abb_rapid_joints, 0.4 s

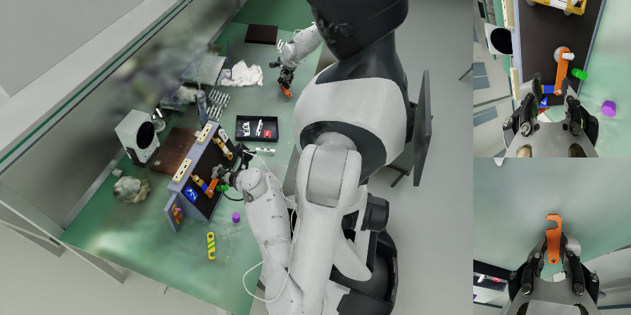R joints -153 25 97 -61 58 2 33, 325 -648 38, 13 -7 -99, -61 -79 -3, 25. L joints 93 -38 -53 -137 107 -14 -47, 336 142 172, 73 -31 -61, -68 -18 -71, 36. Camera 48 628 995, 26 -56 -79, -91 -41 0
T_ROB_R: MoveAbsJ [-153.4,24.7,96.8,-61.3,57.6,1.9,33.2], vmax, fine, tool0;
T_ROB_R: g_MoveTo 24.9;
T_ROB_L: MoveAbsJ [92.7,-38.0,-53.2,-137.4,107.0,-13.7,-46.9], vmax, fine, tool0;
T_ROB_L: g_MoveTo 35.9;

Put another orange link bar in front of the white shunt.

T_ROB_R: MoveAbsJ [-117.5,14.8,71.0,-75.1,43.4,-6.8,24.8], vmax, fine, tool0;
T_ROB_R: g_MoveTo 0.0;
T_ROB_L: MoveAbsJ [122.5,-9.2,-93.2,-139.0,75.4,-3.2,-19.6], vmax, fine, tool0;
T_ROB_L: g_MoveTo 36.1;
